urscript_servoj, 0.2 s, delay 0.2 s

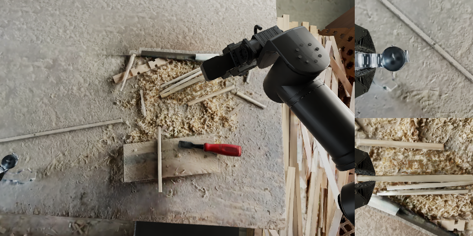R joints -64 -14 67 -53 26 4 66, 610 -47 72, 19 22 -96, 84 46 27, 9. L joints 41 51 42 -102 -8 37 -74, 237 604 70, 18 -14 -97, -59 -81 0, 23. Camera 295 58 761, 21 3 -98, 7 -100 -2
servoj([-1.1110, -0.2373, 1.1661, -0.9221, 0.4499, 0.0674, 1.1456]) # right
rq_move(230) # right
servoj([0.7164, 0.8905, 0.7324, -1.7794, -0.1339, 0.6438, -1.2874]) # left
rq_move(194) # left

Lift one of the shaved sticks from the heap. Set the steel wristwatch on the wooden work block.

servoj([-1.0854, -0.2959, 1.1606, -1.0221, 0.4514, 0.1014, 1.1624]) # right
rq_move(255) # right
servoj([0.7364, 0.8772, 0.7098, -1.8957, -0.1475, 0.6876, -1.2885]) # left
rq_move(255) # left
